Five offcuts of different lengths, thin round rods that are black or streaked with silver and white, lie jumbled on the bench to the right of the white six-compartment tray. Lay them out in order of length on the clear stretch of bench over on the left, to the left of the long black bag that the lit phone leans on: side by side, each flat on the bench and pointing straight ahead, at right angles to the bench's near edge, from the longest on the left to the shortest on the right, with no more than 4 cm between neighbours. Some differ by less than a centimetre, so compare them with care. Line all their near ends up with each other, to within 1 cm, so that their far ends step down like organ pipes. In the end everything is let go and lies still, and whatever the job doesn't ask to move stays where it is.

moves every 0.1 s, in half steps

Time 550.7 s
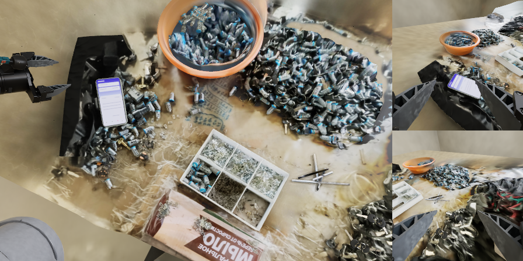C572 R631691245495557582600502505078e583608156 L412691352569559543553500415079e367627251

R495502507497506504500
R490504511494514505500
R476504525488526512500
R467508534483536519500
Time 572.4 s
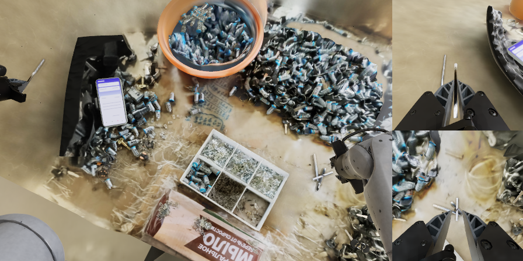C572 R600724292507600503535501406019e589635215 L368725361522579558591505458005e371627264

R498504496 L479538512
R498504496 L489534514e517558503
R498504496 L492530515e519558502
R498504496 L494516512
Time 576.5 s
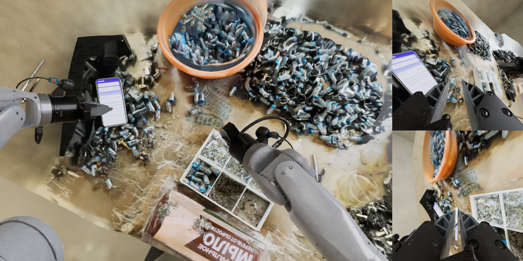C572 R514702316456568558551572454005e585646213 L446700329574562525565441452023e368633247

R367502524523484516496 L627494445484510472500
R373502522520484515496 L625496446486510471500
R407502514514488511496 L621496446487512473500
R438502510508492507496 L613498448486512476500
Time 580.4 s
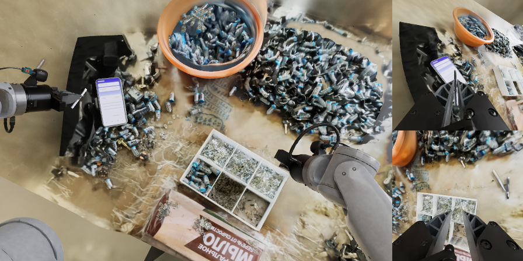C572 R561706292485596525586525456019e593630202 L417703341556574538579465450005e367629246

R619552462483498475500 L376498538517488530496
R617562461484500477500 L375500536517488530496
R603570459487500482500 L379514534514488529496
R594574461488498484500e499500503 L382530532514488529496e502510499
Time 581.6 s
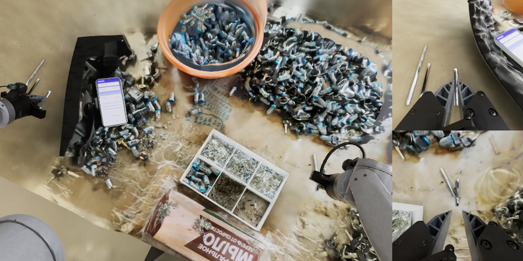C572 R591725280505599511590500456019e593630201 L381732352523579557591503458005e369634253

Re503490505 L500498504
R503494505
R501496506
R500498504
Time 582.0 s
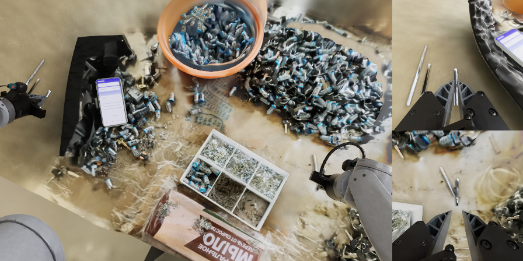C572 R591725281505599511590500457019e593629202 L381732352523579557591503458005e369634254

hold
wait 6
R502510504 L499510498
R503518505 L499520498
R504540509 L498526496
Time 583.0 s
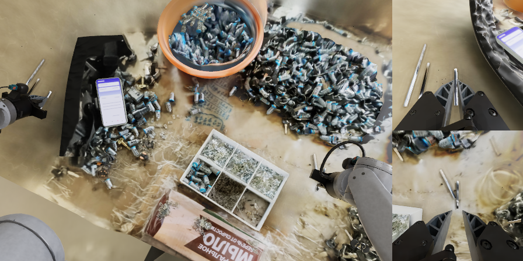C572 R592726282505599512590500456019e593629203 L380734352523579557591503458005e370635254

R504558513 L499526498
R501554506 L501516497500500500514
R497542499 L502506499500500500509
R498530496e497502517 L499502498500500500505
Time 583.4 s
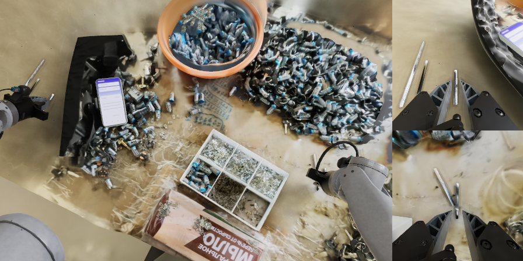C572 R593736284505599511590501456019e592634208 L380737352523579557591504458014e370637255

R498524496e498498514
R501508502499500498480
R501500502499500498480
R497500499500500500493
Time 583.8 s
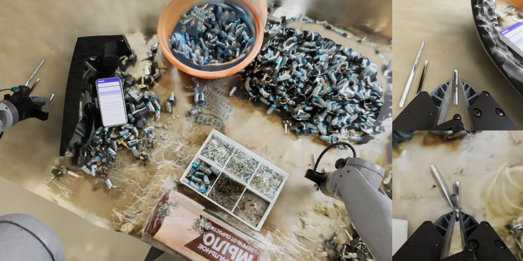C572 R593738284505599511590500456005e591633210 L380737352523579557591504458014e370636255

hold
hold
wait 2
R501484497 L498488492
R501466497 L494476483
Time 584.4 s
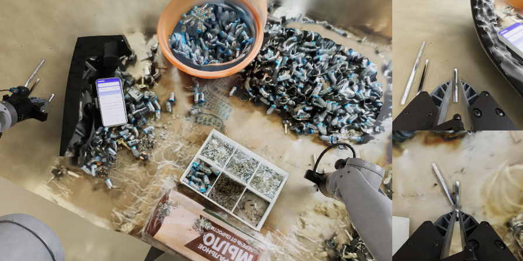C572 R592736283505599511590500456005e592632208 L380735351523579557591503458014e370635253

R490432507504500503496 L496440487499500498500
R477408511505502506496 L500410491
R440412522513502514496 L513388500497502495500
R407428529519504520496 L523382502496504491500
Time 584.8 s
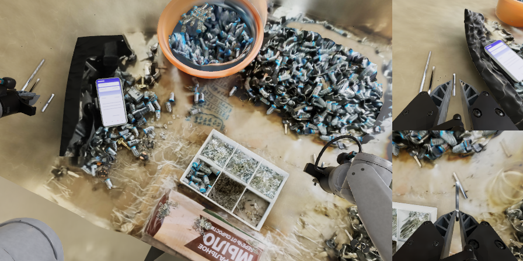C572 R585722286499599515589507455005e594627204 L380720349525579555591500458014e367628247

R389440527520504524496 L555394498495506485510
R387442528521504525496 L583416484492506479510
R382448528519504526496 L605450469488508475506e504522476
R380454527519504526496 L615476462487510473500e506530484
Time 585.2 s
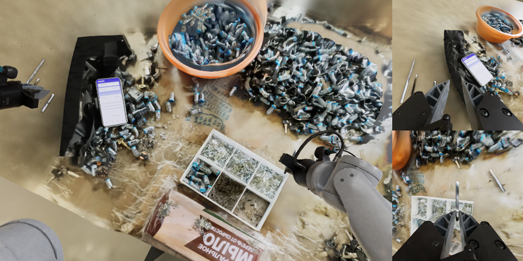C572 R559709293480593532582533454005e594626201 L398703344541579547587482454023e366628241

R373466526519504526496 L624488462488510470500
R371474527519504526496 L624494458488510470500
R365484525518502524496e492518530 L621496457487510473500
R363492524517502525496e490524538 L620496455487510473500
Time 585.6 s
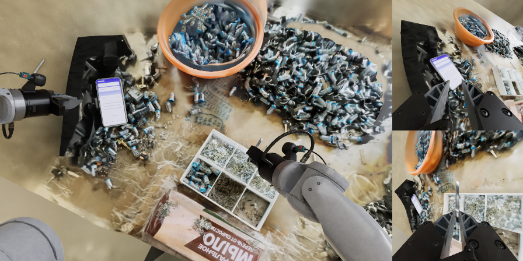C572 R533704300466582547572554457005e593630205 L423701336559572536578460452023e367632241

R363498524517500525496 L621496457486510471500
R363502524516502523496 L620496455486510471500
R359504521516502523496 L621494457487512473500
R355504521517500525496 L623494456485512474500e503500543
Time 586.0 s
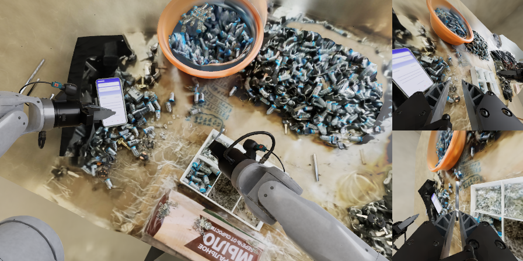C572 R507703307456568559560571463005e588639214 L448700327576560525564439453023e368635245

R362506518514500524496 L622494454487512473500e505498551
R369506519513500523496 L621498451487512473500
R404504513511500517496 L612498455486510476500
R434504505505500511496 L607496459487510477500
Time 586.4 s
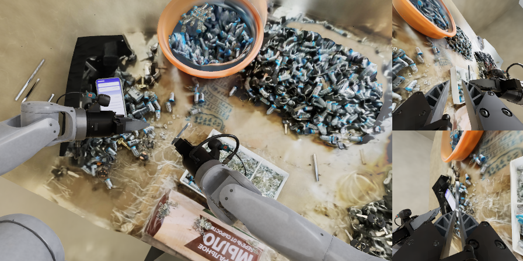C572 R485703311448555565549582470005e580649223 L472700318587546514548424456023e370636254

R470504501 L577496472492508484500
R486500498 L548496484495506489500
L522496496497502495500
L508498498
